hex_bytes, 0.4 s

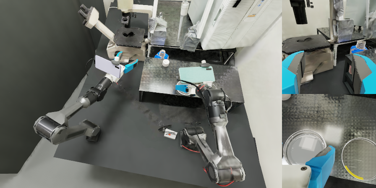R 271 735 434, -1 79 61, 100 1 0, 94. L -58 694 618, 46 12 88, 89 1 -46, 95. Camera 907, 2 88 47, 100 -2 0

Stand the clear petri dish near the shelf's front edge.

7EE80182A7FF7F27E83FA80BA3588B6D67CD81867F
